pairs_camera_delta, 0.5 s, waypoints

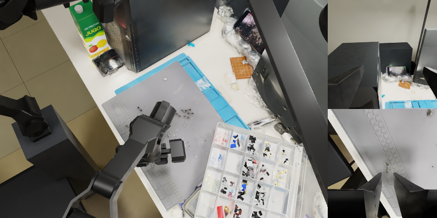R -36 153 926, 0 42 91, 99 -10 5, 16. L -94 -287 675, 84 -38 39, 51 79 -33, 86. Camera 948, 0 -42 -91

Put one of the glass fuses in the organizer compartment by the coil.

R: position x=+0 y=+14 z=+31 rotation rx=+0.1 ry=-0.2 rz=-0.5 grip=-1 | L: position x=+0 y=+0 z=+0 rotation rx=+0.0 ry=+0.1 rz=+0.0
